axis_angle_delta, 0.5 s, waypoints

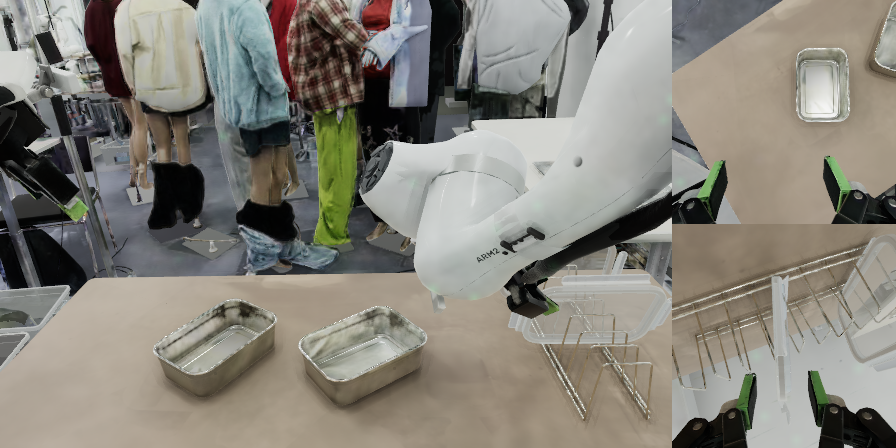R 492 -311 144, 23 -70 -68, 94 -1 33, 44. L 472 346 318, 46 -17 -87, -55 -82 -13, 81. Camera -153 -49 560, 91 5 -41, 3 -100 -5

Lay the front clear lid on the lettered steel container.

right position: 0.2 -0.3 -0.3; gripper: 0.0
